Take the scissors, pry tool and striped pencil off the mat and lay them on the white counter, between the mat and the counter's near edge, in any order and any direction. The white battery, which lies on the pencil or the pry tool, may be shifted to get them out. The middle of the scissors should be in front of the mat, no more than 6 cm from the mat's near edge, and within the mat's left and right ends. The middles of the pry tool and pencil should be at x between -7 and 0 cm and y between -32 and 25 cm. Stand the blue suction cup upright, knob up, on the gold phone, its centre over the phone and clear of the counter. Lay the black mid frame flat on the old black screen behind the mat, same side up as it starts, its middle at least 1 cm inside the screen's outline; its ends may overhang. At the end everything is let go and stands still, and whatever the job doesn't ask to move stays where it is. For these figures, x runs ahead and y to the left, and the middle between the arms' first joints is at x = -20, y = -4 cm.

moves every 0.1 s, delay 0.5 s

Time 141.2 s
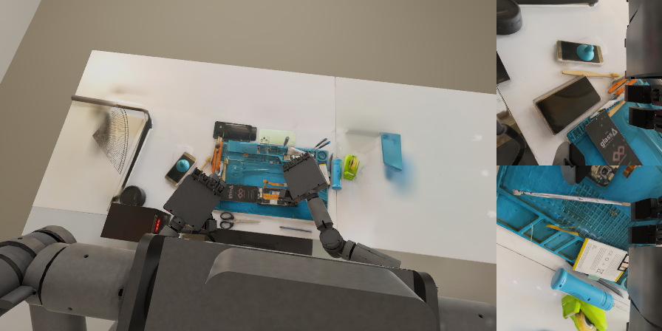C573 R553746305543588483458503409072e606675223 L461719288475596511492487599076e417647189

hold
hold
hold
R501500498
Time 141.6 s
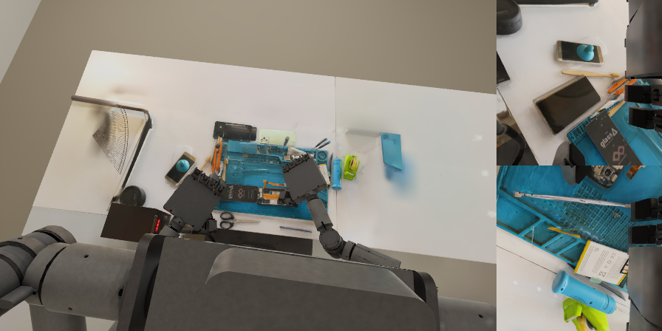C573 R553747304543588482458503409072e606675223 L461719288475596511492487599076e417647189

R502500496
R502501495
R502501495
R502500495
R502500495
R502500495
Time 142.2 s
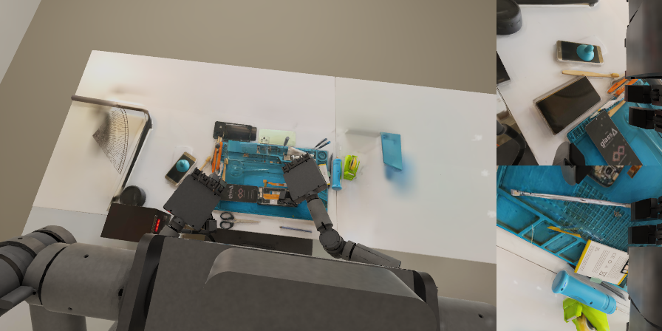C573 R553748304544588483458503409072e606675223 L461719288475596511492487599076e417647189

R502500495
R502501495
R503501495
R503500495
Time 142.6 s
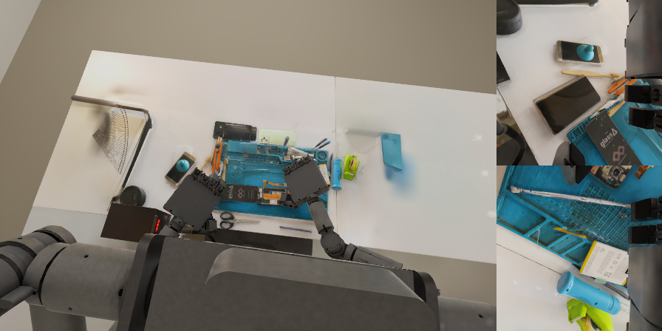C573 R554748302543588483458503409072e607675221 L461719288475596511492487599076e417647189

R502500495
R501500497
hold
hold
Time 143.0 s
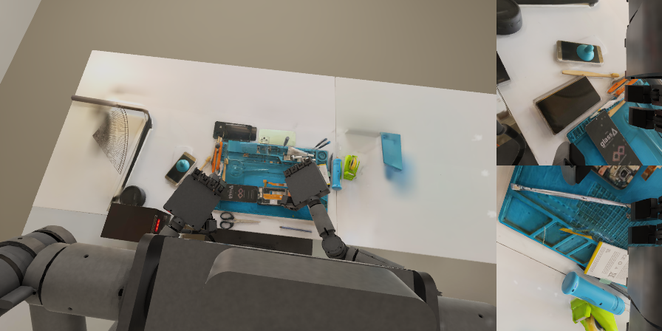C573 R555748300543588483458503409072e608676219 L461719288475596511492487599076e417647189

hold
R501500496
R502500492
R503501491500499500500
